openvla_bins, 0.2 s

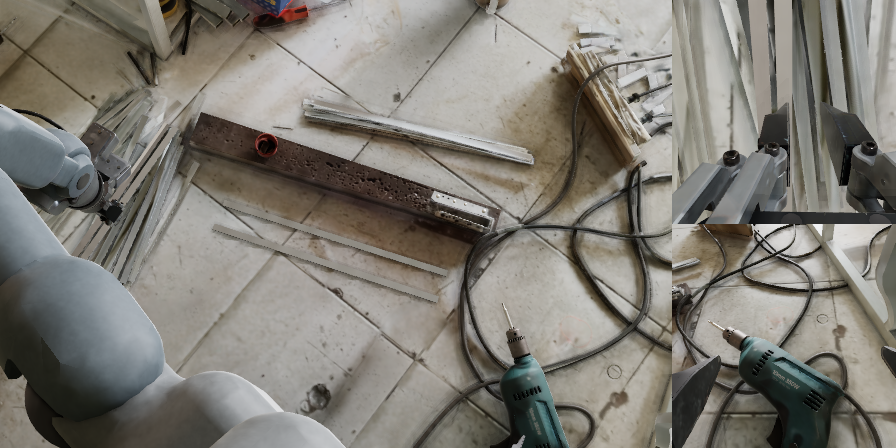R 305 327 1167, 46 -51 72, 81 57 -12, 101. L -381 -10 1421, 0 24 97, 85 51 -13, 20. Camera 1441, 0 -24 -97

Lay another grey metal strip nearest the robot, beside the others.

128 128 128 128 128 128 255 123 128 129 128 128 128 49
